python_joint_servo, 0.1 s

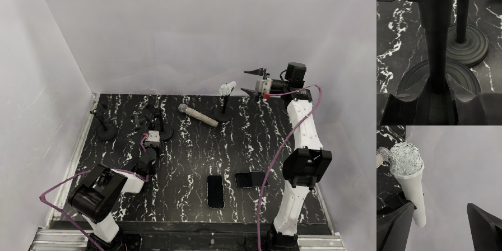R joints -5 126 129 -29 -73 -81, 567 -204 334, 34 93 -15, 56 -7 83, 68. L joints -26 100 30 57 -29 0, 409 195 87, 98 5 -19, 3 -99 -11, 15. Camera -82 36 943, 57 -1 -82, 1 -100 2
right.servo_j([-0.095, 2.200, 2.250, -0.508, -1.269, -1.420])
right.gripper.move(0.068)
left.servo_j([-0.457, 1.748, 0.518, 0.999, -0.501, 0.008])
left.gripper.move(0.015)

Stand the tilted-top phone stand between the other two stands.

left.servo_j([-0.338, 1.713, 0.507, 1.150, -0.354, 0.039])
left.gripper.move(0.000)
